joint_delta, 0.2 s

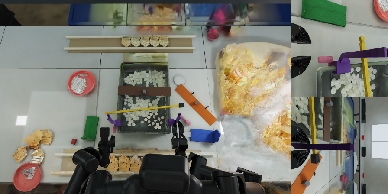R joints -3 -47 71 -114 -28 -17 -67, 357 -137 167, 97 -1 -25, -1 -100 0, 12. L joints 35 38 7 -140 70 57 47, 277 279 116, 51 4 -86, 0 -100 -5, 25. Camera 74 59 1389, 35 0 -94, 0 -100 0

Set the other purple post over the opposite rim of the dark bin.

R504509501521496480511488 L500500500500500500500501
